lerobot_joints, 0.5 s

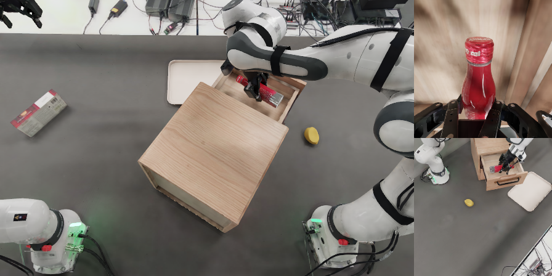R joints 9 23 33 -93 -18 84 -10, 452 272 267, -27 -38 -88, 83 -56 -1, 47. Camera -44 515 1044, 39 -4 -92, -4 -100 2
{"j1.pos": 9.0, "j2.pos": 22.8, "j3.pos": 32.6, "j4.pos": -92.6, "j5.pos": -18.3, "j6.pos": 83.8, "j7.pos": -10.0, "grip.pos": 55}

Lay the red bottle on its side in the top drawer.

{"j1.pos": 9.6, "j2.pos": 24.3, "j3.pos": 32.1, "j4.pos": -94.7, "j5.pos": -19.0, "j6.pos": 87.3, "j7.pos": -8.8, "grip.pos": 9}
